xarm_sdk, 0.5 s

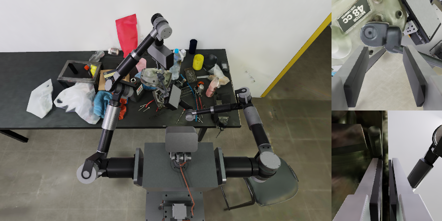R 475 101 364, 16 70 69, -98 21 1, 4. L 493 82 504, 1 0 -100, -75 -66 -1, 27. Camera -150 41 1261, 46 2 -89, 0 -100 -2
right.set_servo_cartesian([474.9, 100.8, 363.6, 0.9, 46.1, 78.5])
right.set_gripper_position(43)
left.set_servo_cartesian([492.6, 81.8, 503.8, -179.7, -0.4, -49.0])
left.set_gripper_position(276)

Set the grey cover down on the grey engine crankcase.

right.set_servo_cartesian([475.0, 100.9, 363.4, 0.9, 46.1, 78.5])
right.set_gripper_position(0)
left.set_servo_cartesian([495.2, 84.0, 486.9, -180.0, -0.3, -49.1])
left.set_gripper_position(846)
